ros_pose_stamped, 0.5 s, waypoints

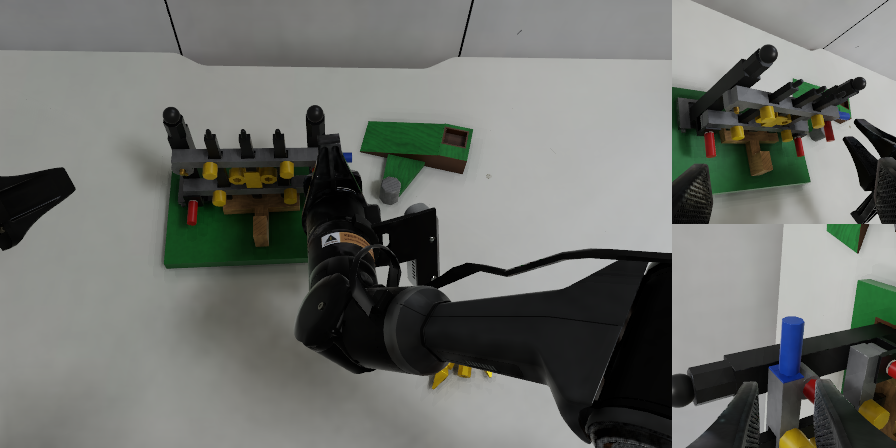R 362 -8 137, 89 7 -46, -46 -8 -89, 22. L 274 237 250, 71 -55 -44, -16 -73 66, 68. Camera 11 -14 700, 47 0 -89, 1 -100 0
right_pose: {position: {x: 0.3618, y: -0.0085, z: 0.1369}, orientation: {x: -0.639, y: 0.567, z: -0.361, w: 0.374}}
right_gripper: {position: 0.0225}
left_pose: {position: {x: 0.2742, y: 0.2374, z: 0.2502}, orientation: {x: 0.844, y: 0.074, z: 0.391, w: 0.359}}
left_gripper: {position: 0.0682}

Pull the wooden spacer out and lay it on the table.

right_pose: {position: {x: 0.3396, y: -0.0336, z: 0.1631}, orientation: {x: -0.745, y: 0.328, z: -0.434, w: 0.386}}
right_gripper: {position: 0.0371}
left_pose: {position: {x: 0.2740, y: 0.2372, z: 0.2502}, orientation: {x: 0.844, y: 0.073, z: 0.390, w: 0.359}}
left_gripper: {position: 0.0688}
